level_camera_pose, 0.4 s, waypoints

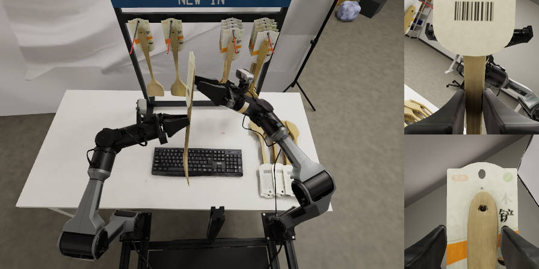R -5 439 423, -86 -51 6, -22 47 85, 49. L -51 531 366, 95 -6 29, 23 -50 -84, 17. Camera 1016, 0 86 51, 100 0 0
R499610356414449506478547585049 L487633341595494529523450416017

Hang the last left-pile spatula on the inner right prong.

R496609357414450508480548586049 L487633341595494530523450416000
